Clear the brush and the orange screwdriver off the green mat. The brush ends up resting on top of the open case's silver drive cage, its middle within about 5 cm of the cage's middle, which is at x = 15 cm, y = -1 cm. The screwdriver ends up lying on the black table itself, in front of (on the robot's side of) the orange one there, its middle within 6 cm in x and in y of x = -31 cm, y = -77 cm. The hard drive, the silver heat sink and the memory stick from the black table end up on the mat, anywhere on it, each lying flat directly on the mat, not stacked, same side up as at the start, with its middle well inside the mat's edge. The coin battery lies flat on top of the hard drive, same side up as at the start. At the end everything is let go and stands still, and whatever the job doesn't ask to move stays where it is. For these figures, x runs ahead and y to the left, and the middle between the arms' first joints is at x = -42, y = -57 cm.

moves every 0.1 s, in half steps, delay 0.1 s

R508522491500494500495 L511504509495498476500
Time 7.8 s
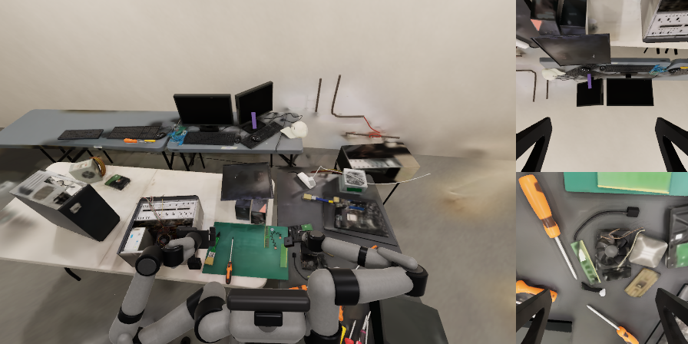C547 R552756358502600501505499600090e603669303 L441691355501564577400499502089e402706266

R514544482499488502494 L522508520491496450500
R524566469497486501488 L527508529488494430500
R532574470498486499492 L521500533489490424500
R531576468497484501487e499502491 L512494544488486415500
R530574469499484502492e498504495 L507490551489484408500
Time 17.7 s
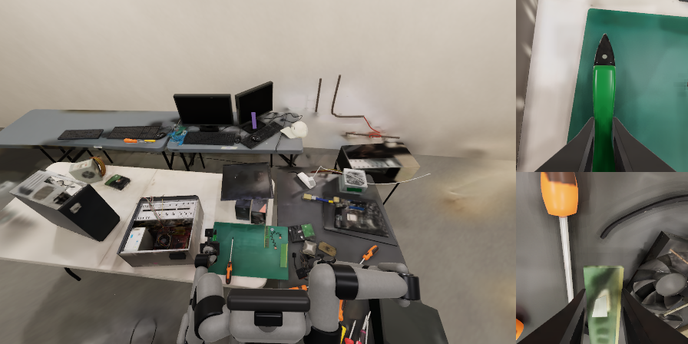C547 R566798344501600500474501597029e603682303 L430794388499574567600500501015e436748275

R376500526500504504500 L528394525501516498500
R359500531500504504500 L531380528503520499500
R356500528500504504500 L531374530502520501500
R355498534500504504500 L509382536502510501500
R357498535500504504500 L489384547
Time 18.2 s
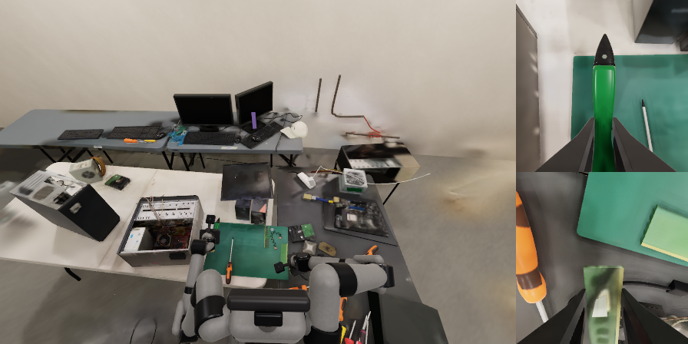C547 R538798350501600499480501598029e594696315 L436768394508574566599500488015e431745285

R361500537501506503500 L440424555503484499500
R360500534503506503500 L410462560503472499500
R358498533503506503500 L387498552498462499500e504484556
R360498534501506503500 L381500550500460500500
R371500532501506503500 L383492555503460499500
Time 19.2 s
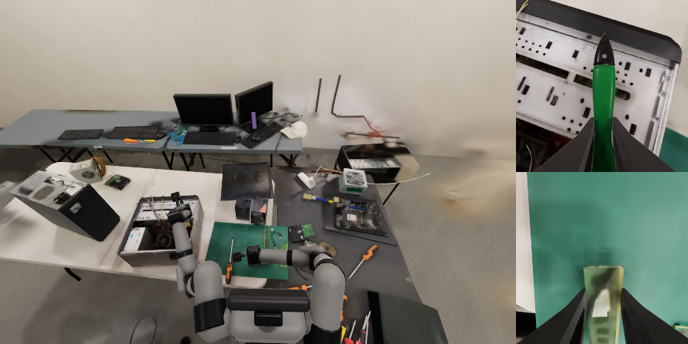C547 R490804361501600499490501599029e556718332 L386757419472575560591501542015e431731319

R488510508 L420504551504470500500
R490502509 L442516545504478502500
R491498507503500503516 L467532521501488503500
R492498508503500503516 L486542503
R492498508502500501512 L492534499e515496511
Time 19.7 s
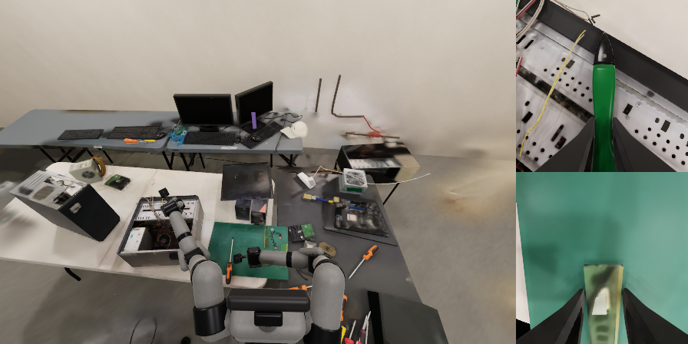C547 R489806362501600499490501599038e555719331 L370761428460573555581499559015e434716334

R496500505 L495530496e517494511
R497474503 L504520500
R500450500 L508516501
R478436495500472500500 L509516499499500497525
R459446483500444500500 L509516499499500497525
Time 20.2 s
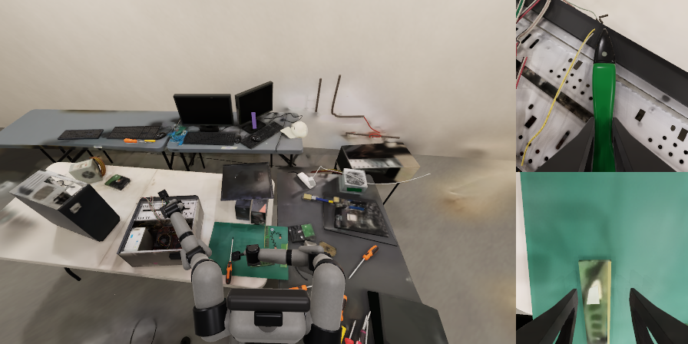C547 R487800363500600500487500599044e555717333 L367764427458572555580500561019e436716335

R443468476500424500500 L506512500499502497517
R426478480500414500500
R422488478501410498506 L500482494e514506502
R430492481503412499506 L505460493e521512502
R431492479503412499506 L518440493502504501500
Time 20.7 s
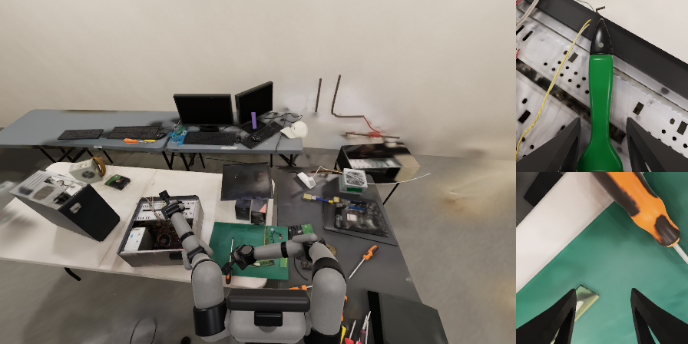C547 R471794357499600499426500567048e549704340 L368764426459574554580500560039e436717334

R431494479502414496500 L529434488502512501500
R440494483502428496500 L562452476499536502500
R448494485501438498500 L588476466499558502500
R470508489501460498500 L595496455499566502500
R486518496503480499500 L589502453499564502500
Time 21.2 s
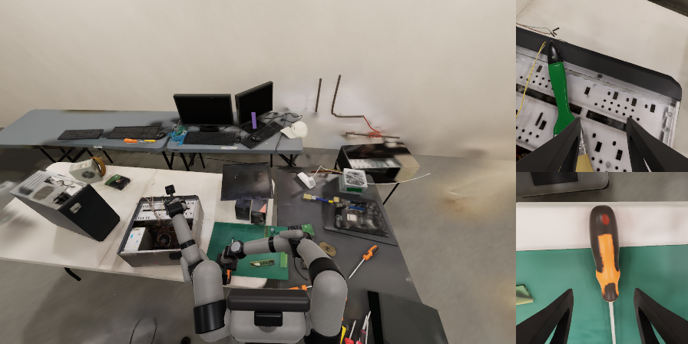C547 R456793352499600499400499509052e536700342 L385750424478571567595498532039e434728324

R497516497501492498500 L575498462498554504500
R500510494 L567494474498546504500
L546492483499532502500
L531494487501524503500
L518498494501512503500
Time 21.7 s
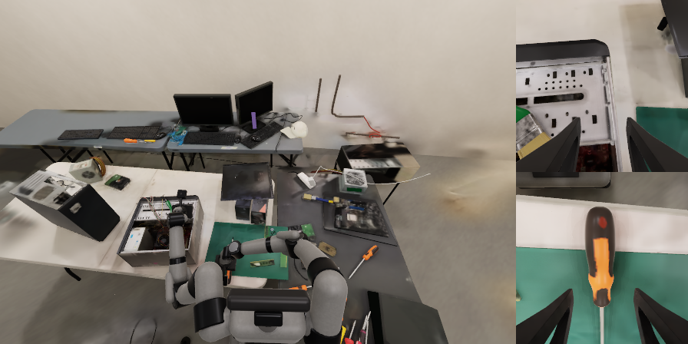C547 R454795352500600500400500503052e533700341 L401748417505571570600499494039e422732308

L510500498
L504498502
L502496501
L502496501
L502496501
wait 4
R502518496
R503538493
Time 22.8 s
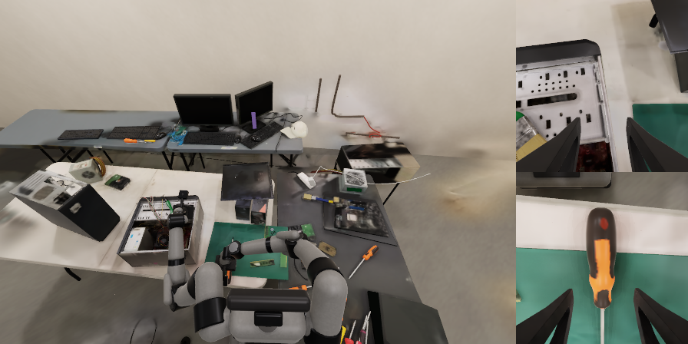C547 R455796352500600500400500503052e533701341 L403748416507571570599500490039e421732306

R503544493
R498538495
R493528497
R495524496
R496512498
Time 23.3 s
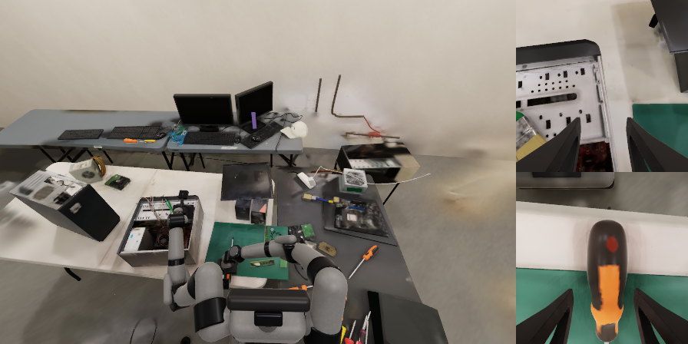C547 R456805351501600500400501503052e531706339 L403748416507571570599500490039e421732306

R497504501
R496498500501502503460
R496498500501502503460
R497500501500502500462
R500500500500500500473
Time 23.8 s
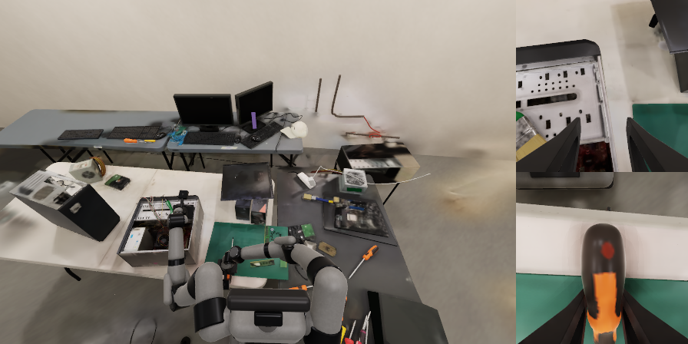C547 R455806351501600500400501503028e530706339 L403748416507571570599500490039e421732306

R498498499499500502473
R498498499499500502473
R499480502
R500460500
R501442503
R504438510
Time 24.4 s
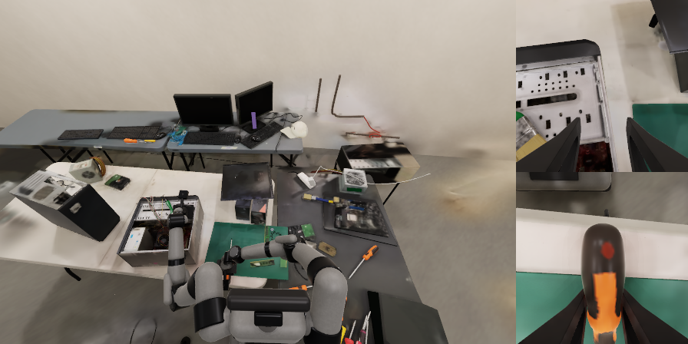C547 R455802349499600499400499502028e532704340 L403748416507571570599500490039e421732306

R506452511
R507464509
R508482508
R505492509
R506498507
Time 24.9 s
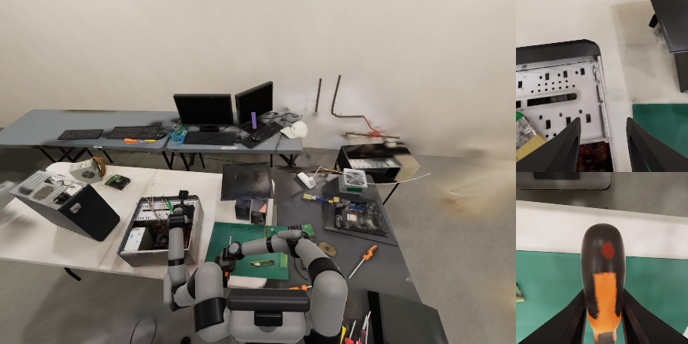C547 R455793350499600499400499502028e535699342 L403748416507571570599500490039e421732306

R504496506
R504498506
R504496506
R502496505
hold
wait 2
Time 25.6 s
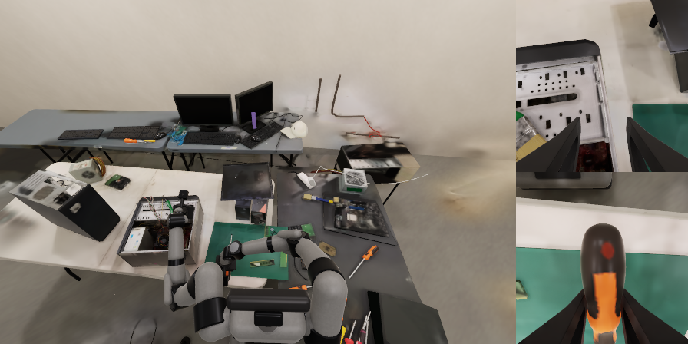C547 R455793351500600499400500503028e536699342 L403748416507571570599500490039e421732306

R525498498501510498490
R551498493501520498490
R595502490499534497490
R626506490498544495490
R644508489498548495490
R643504491498550495490
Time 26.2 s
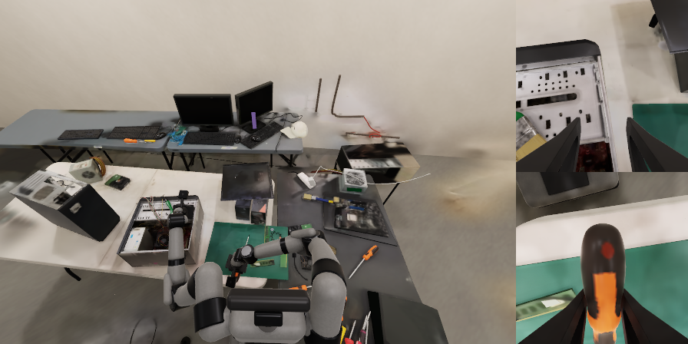C547 R473791348501600499404501529028e551696341 L403748416507571570599500490039e421732306

R641502484497550497490
R640502481497550497490
R638502467498550495490
R632504454498550495490
R618504426497546497490
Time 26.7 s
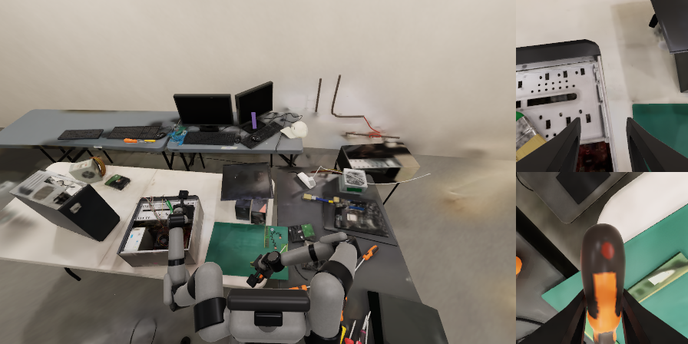C547 R506790343502600496427504568028e576691332 L403748416507571570599500490039e421732306

R605506410499544497490
R588510385496538498490
R573510379496536498490
R559518386496530498490
R550526391496526500490
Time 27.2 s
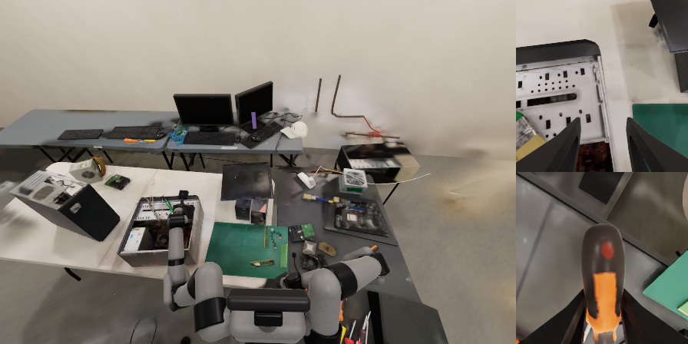C547 R528791320503600495455506589028e592690318 L403748416507571570599500490039e421732306

R531546417498516499490
R514560436498506499490
R499564461
R497556471
R491542490
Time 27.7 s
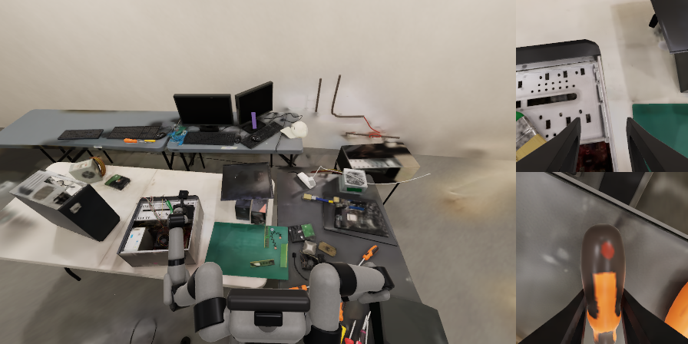C547 R535802303504600492464508593028e595699309 L403748416507571570599500490039e421732306

R491530496
R492516499
R493508501
R493504501
R493504501
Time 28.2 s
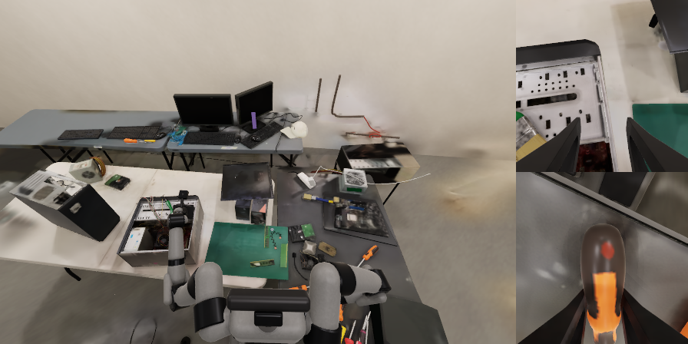C547 R535807302504600492464508593028e594703309 L403748416507571570599500490039e421732306

R496504500
R496504500
R496504500
hold
hold
hold
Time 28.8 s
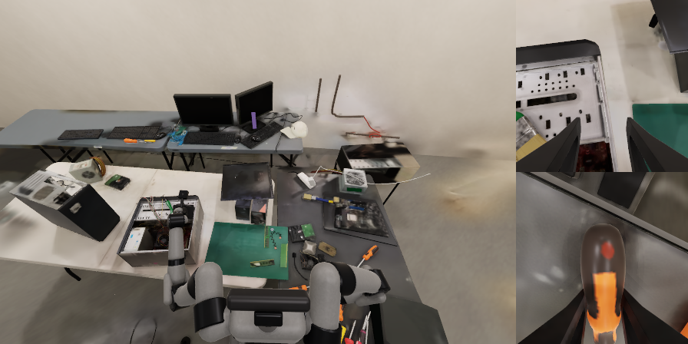C547 R534807302503600493464508593028e594704309 L403748416507571570599500490039e421732306

hold
R500500500500500500521
R500500500500500500521
R500500500500500500520
hold
R500476500
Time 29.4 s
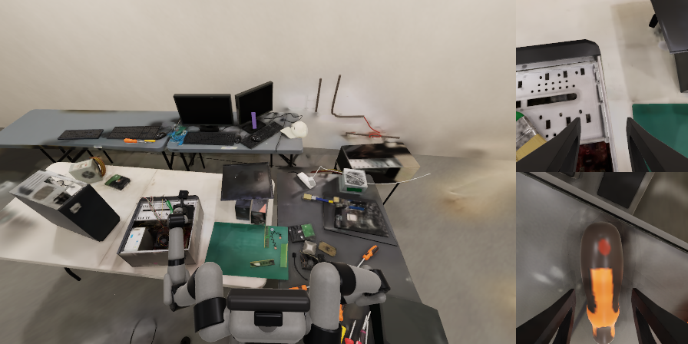C547 R534807302503600493463507593048e594703309 L403748416507571570599500490039e421732306

R500452500
R509430515500496500500
R525426528499492497500
R542452574503480499507
R551478606503470499507
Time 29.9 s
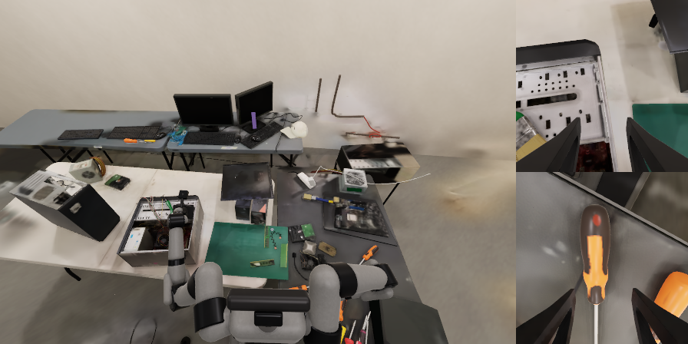C547 R534795307501600493458506590049e596692310 L403748416507571570599500490039e421732306

R569496625504468495510
R568496631505468498507
R565496623504466500509
R565498619503466497506
R562496620503466497509
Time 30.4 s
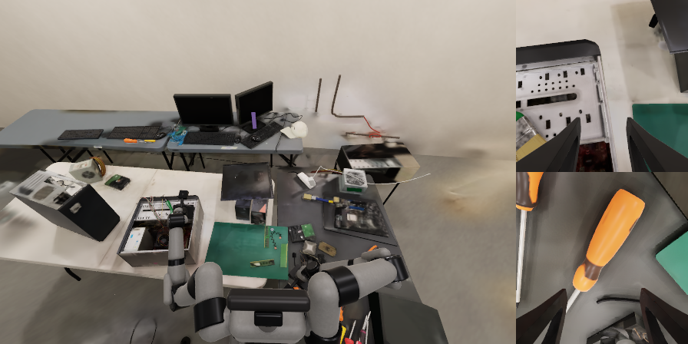C547 R547794336500600496432503573064e596676313 L403748416507571570599500490039e421732306

R556496619503466499506
R552498619502466501509
R552500618502466501506
R546500613504466502509
R539502603502468501506
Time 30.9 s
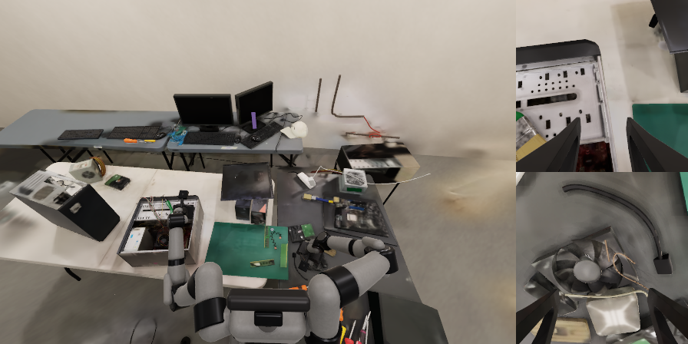C547 R562794367501600499413502549076e592676320 L403748416507571570599500490039e421732306

R529512580499474502506
R520518565501478503500
R505530528499488502500
R496536505
R492524492
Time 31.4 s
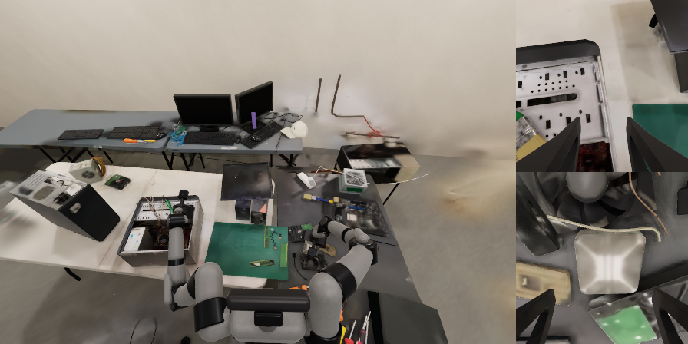C547 R569797384501600500406501533083e585684329 L403748416507571570599500490039e421732306

R496508498
R503498503
R503496503
hold
hold
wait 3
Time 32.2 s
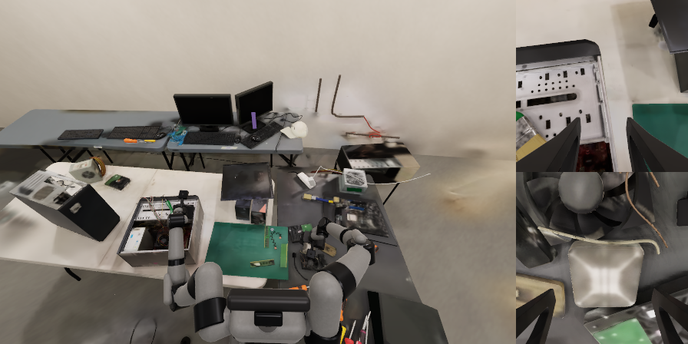C547 R568799383500600499405500533083e584686329 L403748416507571570599500490039e421732306

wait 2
R500518500
R499534502
R496542498
R492538494
R492530499
R496524500
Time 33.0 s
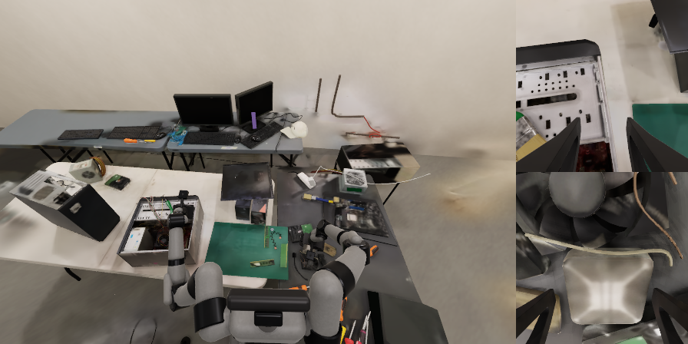C547 R569806383501600499405501533083e582690330 L403748416507571570599500490039e421732306

R496516500
R496510498
R496504500500502500460
R498502499500502500460
R498504499500500500460
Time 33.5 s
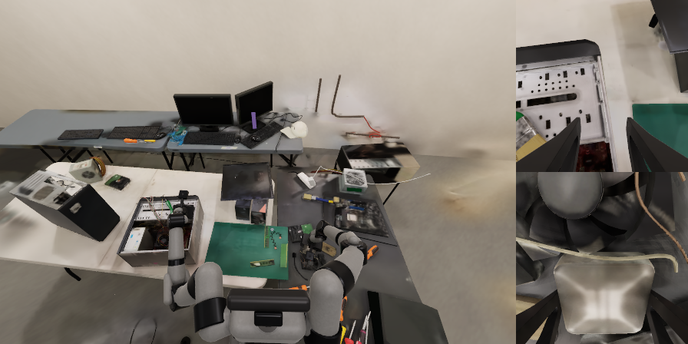C547 R568808383501600500406501533070e580692331 L403748416507571570599500490039e421732306

R498504499500500500460
R496502498500500500460
R498486499
R498470499
R500452500
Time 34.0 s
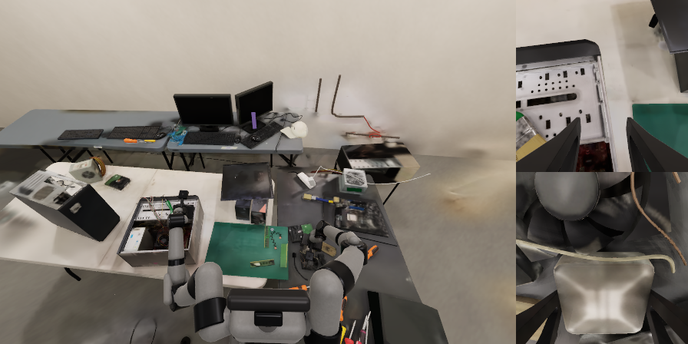C547 R567807383500600499406500533069e581692331 L403748416507571570599500490039e421732306

R510442507
R515452506
R512466503
R507482499
R505492498
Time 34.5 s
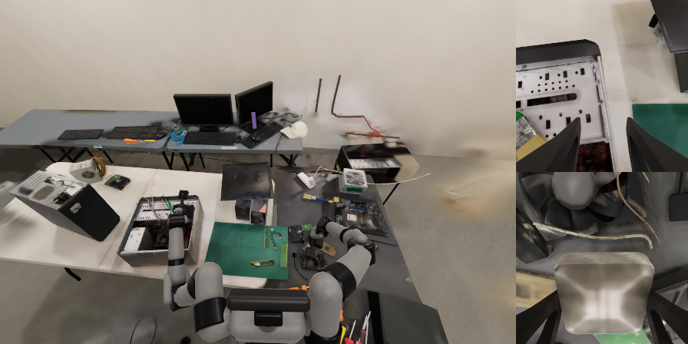C547 R567798384500600500406500533069e584685329 L403748416507571570599500490039e421732306

R505494498
R505494498
R503496499
R504496500
R504496500
R503496499
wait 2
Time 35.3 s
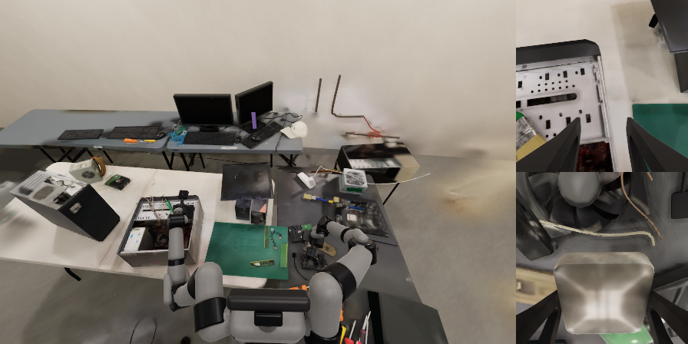C547 R568797384501600500406501533069e585684329 L403748416507571570599500490039e421732306

hold
R474500494500506500490
R448500489499514502490
R410498486501522503490
R391498485502526501490
R375498478500528500490
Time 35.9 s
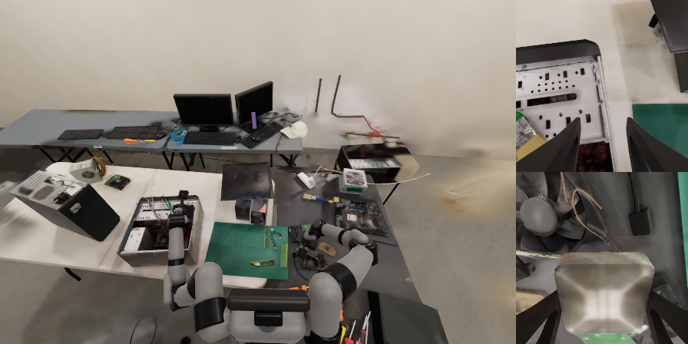C547 R556797381500600500410500544069e585684328 L403748416507571570599500490039e421732306

R374498479500530500490
R362498477499528502490
R360500471499528502490
R361502469499528502490
R361502469499528502490
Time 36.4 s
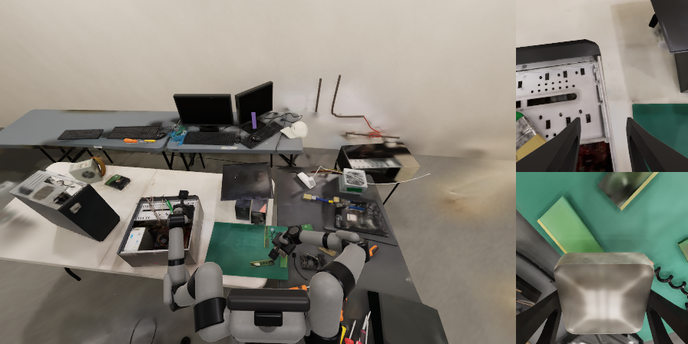C547 R526796376501600500426501567069e579689332 L403748416507571570599500490039e421732306

R358500471499530502490
R355498469498530504490
R350496469500528504490
R350494474500530504490
R356496476500530504490
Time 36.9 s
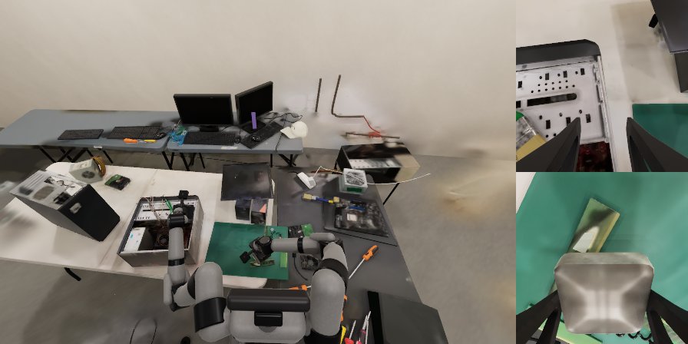C547 R493796369501600500446501584069e562701337 L403748416507571570599500490039e421732306

R360496476499530502490
R373504477499526502490
R382510481500522504490
R430528490500514504490
R468542498501506503490
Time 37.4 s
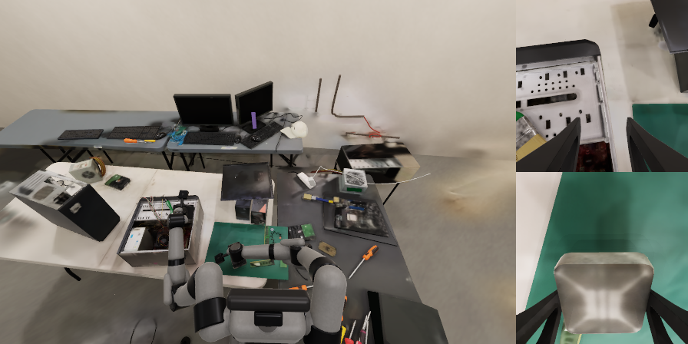C547 R465798363501600499466501594069e537712337 L403748416507571570599500490039e421732306

R494540504
R498530504
R488508503
R485500505
R500500500500500500490
